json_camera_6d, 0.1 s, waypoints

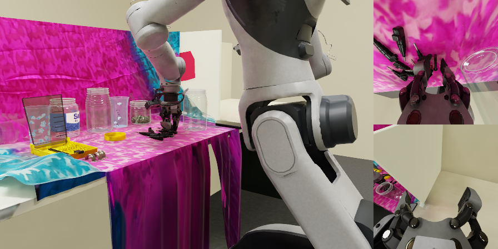R 237 -371 1605, -93 23 28, 25 -15 96, 121. L -60 19 1285, 1 98 19, 75 -13 64, 19. Camera 274, 0 -98 -19
{"right": {"position": [0.237, -0.371, 1.605], "rotation": [-0.261, -0.962, -0.083, 0.247, -0.149, 0.957], "gripper": 0.121}, "left": {"position": [-0.060, 0.019, 1.285], "rotation": [-0.657, -0.137, 0.741, 0.754, -0.126, 0.645], "gripper": 0.019}}

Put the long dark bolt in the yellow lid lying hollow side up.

{"right": {"position": [0.237, -0.371, 1.605], "rotation": [-0.261, -0.962, -0.083, 0.247, -0.149, 0.957], "gripper": 0.121}, "left": {"position": [-0.060, 0.021, 1.285], "rotation": [-0.664, -0.136, 0.736, 0.748, -0.128, 0.651], "gripper": 0.008}}
